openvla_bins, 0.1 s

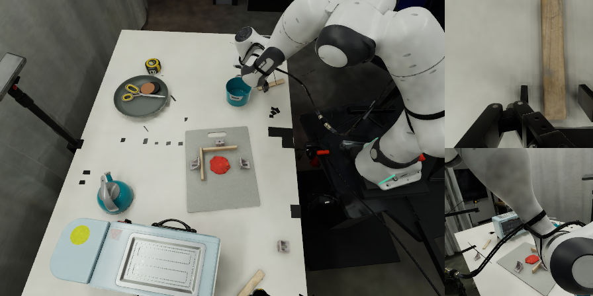R 194 -298 1205, 35 32 88, 37 81 -45, 58. Camera 930, 0 -48 -88

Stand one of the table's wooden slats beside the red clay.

128 128 128 128 128 128 168
